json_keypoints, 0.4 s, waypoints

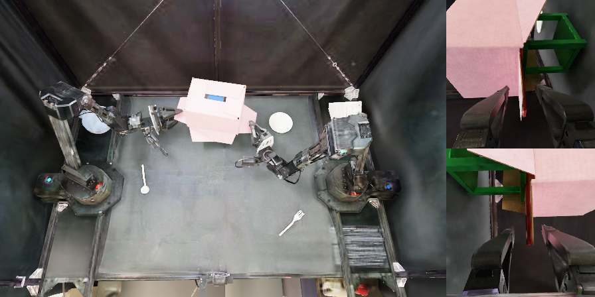R 207 -120 113, 86 51 -1, 0 2 100, 35. L 259 146 117, 21 -98 -1, -3 0 -100, 35. Camera -308 4 1033, 42 -2 -91, -2 -100 1
{"right": {"points": [104.4, -181.3, 113.9, 207.3, -120.1, 85.3, 207.2, -119.0, 140.4]}, "left": {"points": [233.7, 263.7, 117.9, 257.8, 146.4, 89.1, 259.7, 146.2, 144.2]}}

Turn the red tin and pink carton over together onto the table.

{"right": {"points": [118.7, -175.3, 117.2, 227.1, -125.2, 87.1, 227.8, -124.4, 143.1]}, "left": {"points": [253.2, 263.2, 118.2, 283.8, 147.7, 88.2, 284.1, 146.8, 144.0]}}
